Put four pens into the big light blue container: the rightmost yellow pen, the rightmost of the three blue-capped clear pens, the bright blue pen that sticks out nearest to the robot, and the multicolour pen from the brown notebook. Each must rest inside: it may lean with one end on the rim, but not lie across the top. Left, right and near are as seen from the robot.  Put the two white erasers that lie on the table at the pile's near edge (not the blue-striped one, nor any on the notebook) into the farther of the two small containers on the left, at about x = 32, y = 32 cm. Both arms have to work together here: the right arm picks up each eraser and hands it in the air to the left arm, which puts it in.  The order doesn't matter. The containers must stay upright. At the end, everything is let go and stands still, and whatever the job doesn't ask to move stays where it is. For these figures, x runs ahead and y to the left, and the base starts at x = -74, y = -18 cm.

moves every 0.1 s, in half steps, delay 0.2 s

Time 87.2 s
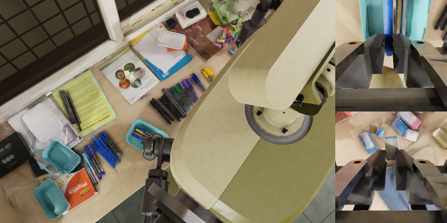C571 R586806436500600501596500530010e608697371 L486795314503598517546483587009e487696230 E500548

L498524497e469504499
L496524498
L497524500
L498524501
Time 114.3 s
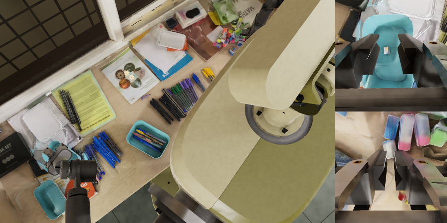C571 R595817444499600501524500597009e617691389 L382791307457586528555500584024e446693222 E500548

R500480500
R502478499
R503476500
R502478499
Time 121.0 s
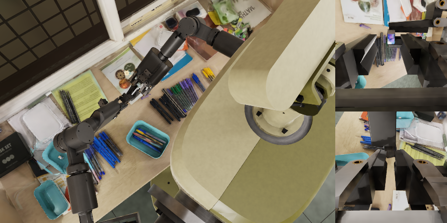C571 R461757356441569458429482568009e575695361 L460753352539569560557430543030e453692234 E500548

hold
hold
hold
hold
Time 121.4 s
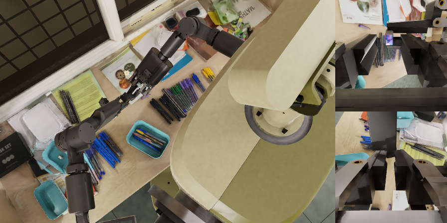C571 R461757356441569458429482568009e575695361 L460754352539569560557430543030e450692234 E500548

L500500503
hold
L498502504
L496502505e480492503
L496500505e477492503
hold
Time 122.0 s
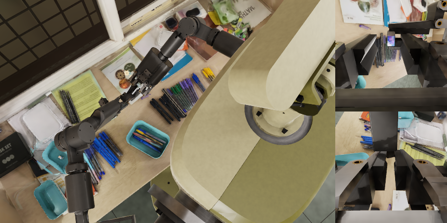C571 R461757356441569458429482568009e575695361 L460754353539569560557430543030e449691234 E500548

L498500501500500500495
L498500501499500498495
L498500501500500500490
L501500502500500500490
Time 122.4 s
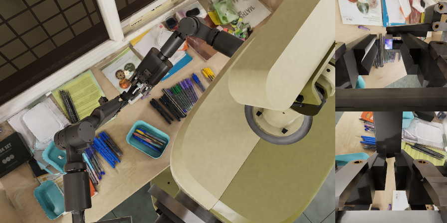C571 R461757356441569458429482568009e575695361 L460754354539569560557430543027e447691234 E500548

L500500500500500500490
L500500500500500500492
L500500500500500500494
L500500500500500500495
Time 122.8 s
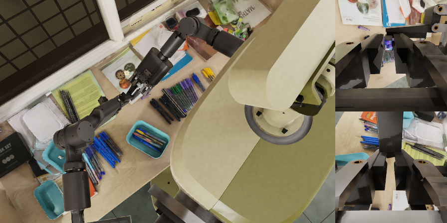C571 R461757356441569458429482568009e575695361 L459754354539569560557430543011e447690234 E500548

L500500500500500500495
L501500502500500500495
L500500500500500500495
L500500500500500500505
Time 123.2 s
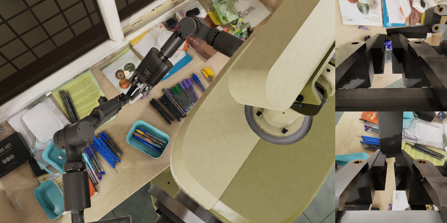C571 R461757356441569458429482568009e575695361 L459754354539569560557430543007e447690234 E500548

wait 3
R499500498500500500514
R500500500502500499513
R500500500500500500510
hold
hold
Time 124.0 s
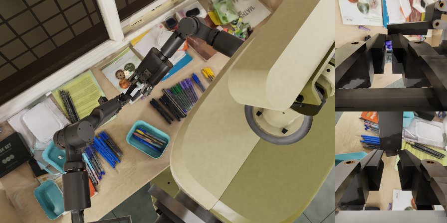C571 R461757356441569458429482568019e575695361 L459754354539569560557430543007e447690234 E500548

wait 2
R501498502 L499498498
R502496503 L498496497
R506492505 L494492492
R510488507 L493488490
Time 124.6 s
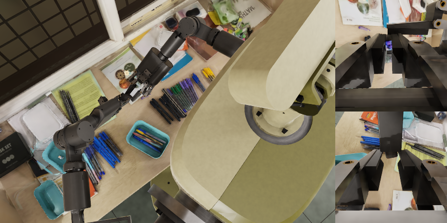C571 R461756356441569458429482568019e575695361 L459753354539569560557430543007e447690234 E500548

R512488509 L491486489
R512488509 L493486488e482498486
R509490505 L494490489e483496488
R505494504 L495494494
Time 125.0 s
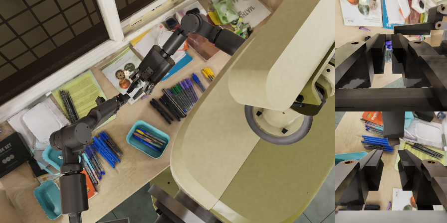C571 R463754358441569458429481568019e576696362 L458751352539569561558430543007e445690233 E500548

R504498502 L499498498
hold
hold
hold
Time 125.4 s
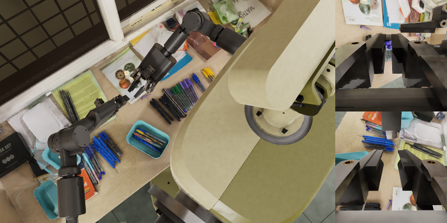C571 R464753358441569458429481568019e577696362 L457750351539569560557430543007e444690231 E500548

hold
L491508495497498502500e497500500
L464532482492494509500e498500497
L429564466484488515500e498500494
L397588445477484523500e498502491
L376596427472480529500e497502487
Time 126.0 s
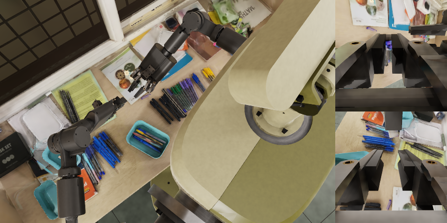C571 R464753358441569458429482568019e577696362 L452755348534573558559435548007e443690230 E500548

L362596412470478533500e498502484
L350590396470478536500e498502484
L349576389470478536500e499502483
L358558390471480538500e499502486
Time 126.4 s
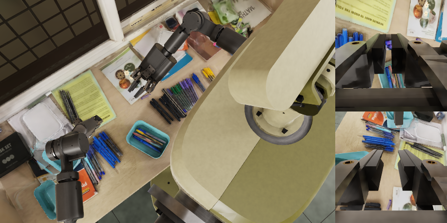C571 R464753358441569458429482568019e577696362 L424774332508589545561460568006e443691228 E500548

L376538401476484534500e497502487
L397524415481488527500e499502488
L422514434486492521500e498500491
L456506463491496512500e499500496
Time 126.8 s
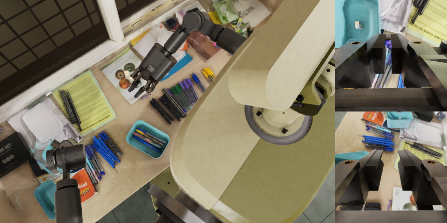C571 R464753358441569458429482568019e577696362 L393786308477594524556493583006e442691225 E500548

L485502487496498505500e500500500
hold
hold
hold
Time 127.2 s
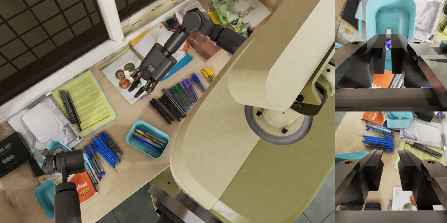C571 R464753358441569458429482568019e577696362 L387788302471594519554500584006e442691224 E500548

hold
L500502500
L500506500
L501514502500504500500
L501520502
L501522502500504500500
L501522502500506500500
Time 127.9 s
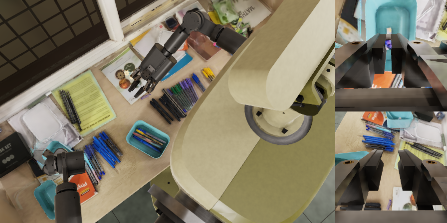C571 R464753358441569458429482568019e577696362 L387790302471594519555500584006e442691224 E500548

L501524502
L501524502
L501522502
L500522500
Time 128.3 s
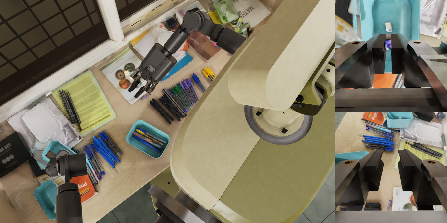C571 R464753358441569458429482568019e577696362 L388795302472594520557500582006e442691225 E500548

L498522501
L498524501
L498524501
L500524500
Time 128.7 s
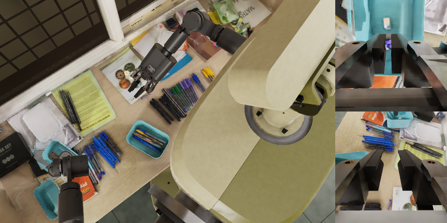C571 R464753358441569458429482568019e577696362 L389801302472594520558500582006e442691227 E500548

L501522502
L500520503
L498514501
L498510501
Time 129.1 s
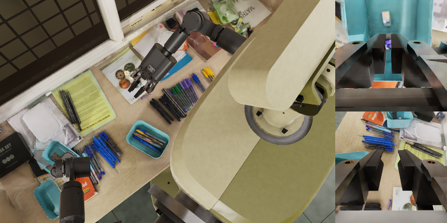C571 R464753358441569458429482568019e577696362 L389806302472594520558500582006e442690230 E500548

L500504503500500500519
L500500500500500500519
L500500500500500500515
hold
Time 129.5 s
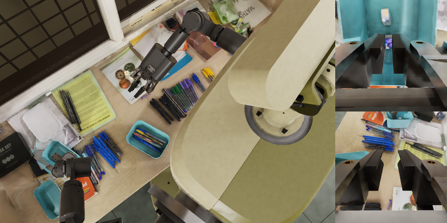C571 R464753358441569458429482568019e577696362 L389807302472594520558500582015e442689232 E500548

hold
hold
hold
L500496500
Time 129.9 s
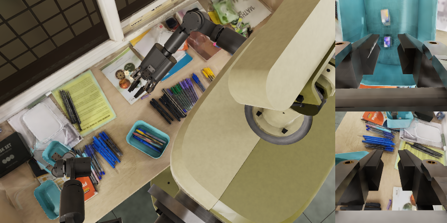C571 R464753358441569458429482568019e577696362 L389807302472594520558500582023e442689232 E500548

L500492500
L500486500
L500482500
L502480499
L502478499
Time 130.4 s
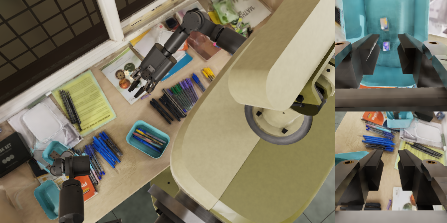C571 R464753358441569458429482568019e577696362 L388804303472594520558500582023e442690231 E500548

L500478497
L500478497
L500478497
L500478500
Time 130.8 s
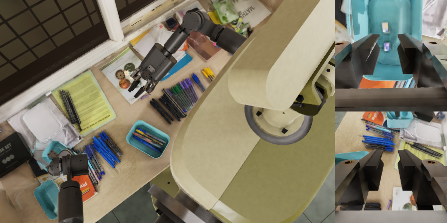C571 R464753358441569458429482568019e577696362 L388799303472594520558500582023e442690228 E500548

L500478500
L502478499
L500476497
L500476497
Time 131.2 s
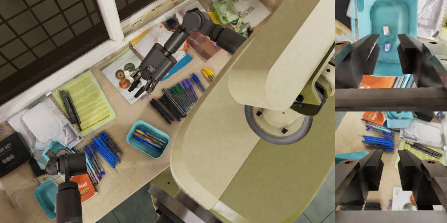C571 R464753358441569458429482568019e577696362 L387794303471594520557500582023e442691226 E500548

L500480500
L500480500
L500486500
L502492499
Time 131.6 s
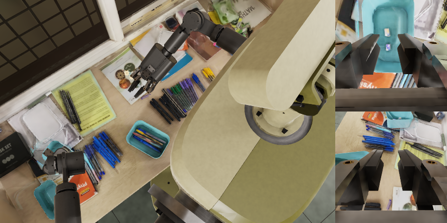C571 R464753358441569458429482568019e577696362 L387789303471594520557500582023e442691224 E500548

L500496500
L500498500
hold
hold
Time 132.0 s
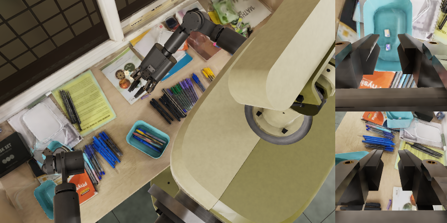C571 R464753358441569458429482568019e577696362 L388788303472594520557500582023e442691223 E500548

hold
hold
hold
hold
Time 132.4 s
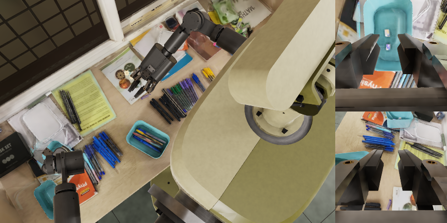C571 R464753358441569458429482568019e577696362 L388788303472594520557500582023e442691223 E500548

hold
hold
hold
hold
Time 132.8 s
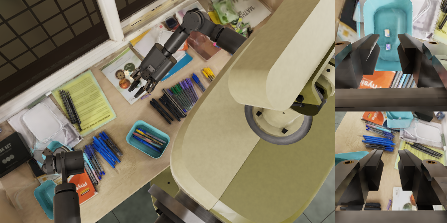C571 R464753358441569458429482568019e577696362 L388788303472594520557500582023e442691223 E500548

hold
hold
hold
hold
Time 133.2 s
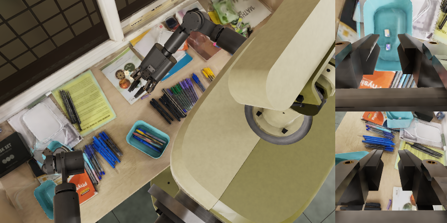C571 R464753358441569458429482568019e577696362 L388788303472594520558500582023e442691223 E500548

done
